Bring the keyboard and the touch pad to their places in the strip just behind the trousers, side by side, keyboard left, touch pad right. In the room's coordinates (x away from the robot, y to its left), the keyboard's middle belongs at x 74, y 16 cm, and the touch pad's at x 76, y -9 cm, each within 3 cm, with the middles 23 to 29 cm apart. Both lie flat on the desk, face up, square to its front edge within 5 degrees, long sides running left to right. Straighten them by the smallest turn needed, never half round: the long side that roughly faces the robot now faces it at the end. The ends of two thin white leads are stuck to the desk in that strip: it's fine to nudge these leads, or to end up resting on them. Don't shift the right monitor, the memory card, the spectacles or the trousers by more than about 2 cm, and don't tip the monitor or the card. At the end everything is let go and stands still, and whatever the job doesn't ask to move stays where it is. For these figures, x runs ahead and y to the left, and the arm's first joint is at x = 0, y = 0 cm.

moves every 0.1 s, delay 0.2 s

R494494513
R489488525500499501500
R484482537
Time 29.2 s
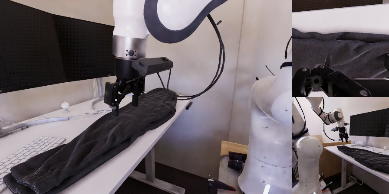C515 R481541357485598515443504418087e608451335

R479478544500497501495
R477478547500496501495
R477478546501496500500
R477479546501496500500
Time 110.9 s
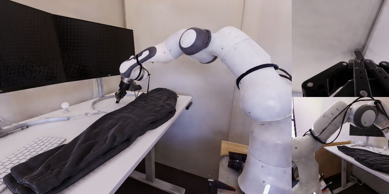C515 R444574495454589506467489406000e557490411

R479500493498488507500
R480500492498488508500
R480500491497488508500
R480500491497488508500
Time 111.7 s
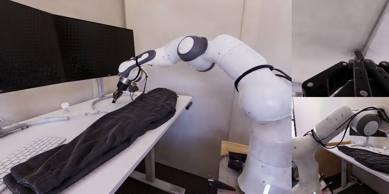C515 R437574497447585502479489403000e556497414

R503500498
R507489500500500499514
R510478502500500499510
R513473498503493497519
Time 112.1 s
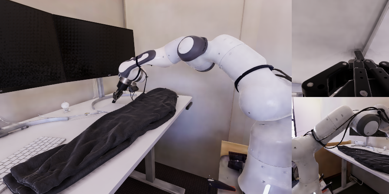C515 R437574497447585502479489403001e556497414

R514469491505486495510
R514472483507479493515
R513476479508475492507
R512482477509473492512
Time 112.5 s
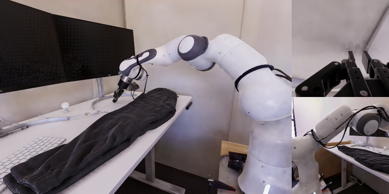C515 R439571498449586502483493402020e557496414

R511486476509472492505
R511487476509472492511
R511487476509471493507
R512486476509471493512
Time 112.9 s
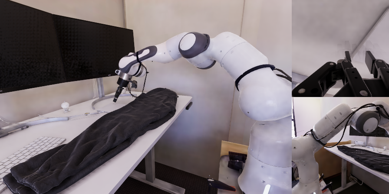C515 R441569494455590499507502400032e557494413

R512486476509471492506
R513486475510472492511
R513486475510472492506
R514487474510472492511
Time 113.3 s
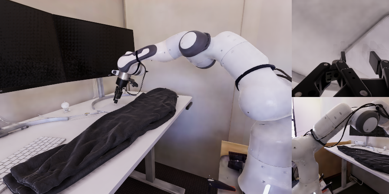C515 R443569489462592497533511406045e557493412

R514488472509471491507
R515488472509471491511
R515488472509471491506
R515488472510472491511
